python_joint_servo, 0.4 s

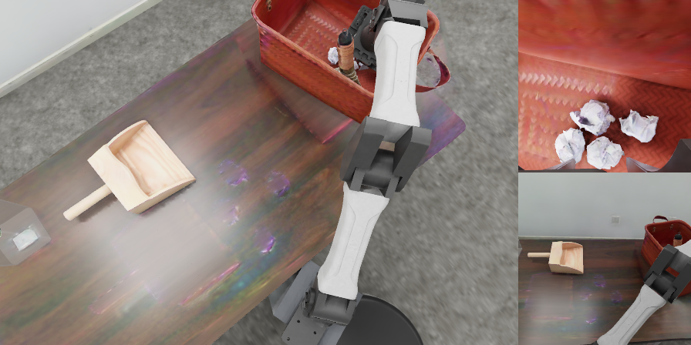R joints -69 148 142 -58 -5 18, 517 226 50, 38 24 -89, 11 -97 -22, 57. Camera 13 162 757, 21 13 -97, 55 -84 0
arm.servo_j([-1.211, 2.579, 2.477, -1.007, -0.094, 0.314])
arm.gripper.move(0.057)

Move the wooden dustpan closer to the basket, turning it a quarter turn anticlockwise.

arm.servo_j([-1.240, 2.395, 2.463, -1.071, -0.130, 0.475])
